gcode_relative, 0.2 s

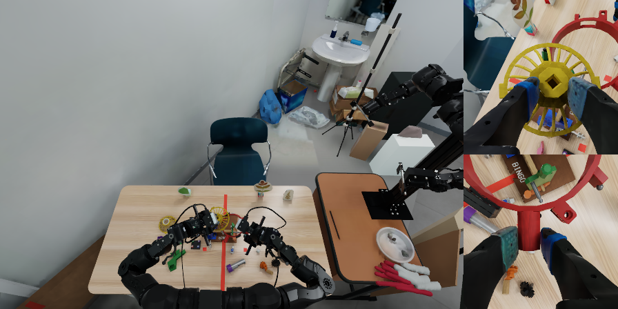R 283 -126 274, 39 38 -84, 86 -48 18, 16. L 314 4 357, 51 -66 -55, -86 -38 -34, 24. Camera -68 -62 1273, 62 0 -78, -1 -100 -1

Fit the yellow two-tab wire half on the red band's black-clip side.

T1 G91 G1 X0.1 Y0.8 Z0.8 A0.0 B-0.3 C0.4 S0.0
T2 G91 G1 X-10.4 Y-40.2 Z-1.0 A0.5 B3.8 C-2.4 S0.0
